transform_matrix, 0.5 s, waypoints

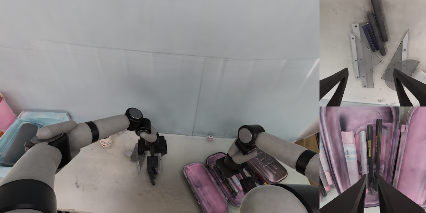R 354 -267 52, 0 0 -100, -37 93 1, 17. L 443 33 53, -1 1 -100, -6 100 1, 73. Camera -4 -13 792, 71 2 -70, 1 -100 -2
right matrix: -0.928 -0.373 -0.003 0.354 -0.373 0.928 0.005 -0.267 0.001 0.005 -1.000 0.052; gripper: 0.017
left matrix: -0.998 -0.058 -0.014 0.443 -0.058 0.998 0.009 0.033 0.013 0.010 -1.000 0.053; gripper: 0.073

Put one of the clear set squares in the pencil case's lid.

right matrix: -0.926 -0.378 -0.010 0.354 -0.378 0.926 -0.003 -0.268 0.010 0.001 -1.000 0.067
left matrix: -0.998 -0.068 0.000 0.446 -0.068 0.998 -0.001 0.028 0.000 -0.001 -1.000 0.044; gripper: 0.074
